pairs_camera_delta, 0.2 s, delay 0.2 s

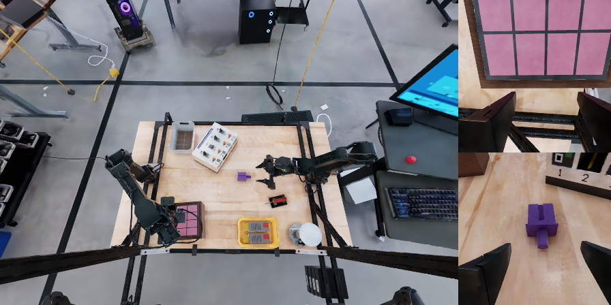R 157 118 1025, -82 22 53, 3 -91 41, 69. L -254 300 829, 0 39 92, 8 92 -39, 58. Camera 1054, 0 -40 -91

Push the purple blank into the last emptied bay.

R: position x=+0 y=+5 z=+13 rotation rx=+0.1 ry=+0.1 rz=+0.1 grip=+1 | L: grip=+1
